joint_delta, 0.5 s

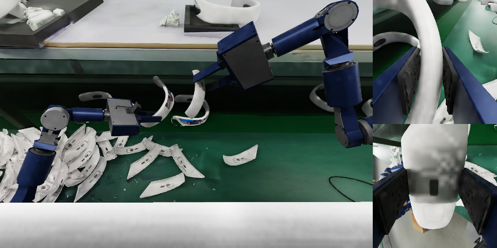R joints -32 74 67 -94 80 95 51, 502 -48 383, 12 80 -59, 12 -60 -79, 47. L joints -102 -81 111 -118 -53 72 28, 534 116 197, 34 -83 -43, -91 -41 8, 19. Torso joints 521. Base. Head 0 51. Camera 116 1 676, 62 0 -78, 0 -100 0

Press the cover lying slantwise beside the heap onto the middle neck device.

R579549451604457559531454 L525518469500239537728481
